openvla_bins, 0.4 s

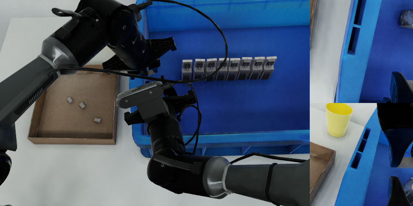R 3 -39 628, -9 -68 72, 93 -32 -19, 28. L -13 -75 631, 26 22 94, 93 -31 -18, 15. Camera 715, -6 -45 -89

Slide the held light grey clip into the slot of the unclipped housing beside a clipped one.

129 128 128 128 128 129 74 128 128 128 128 128 128 32
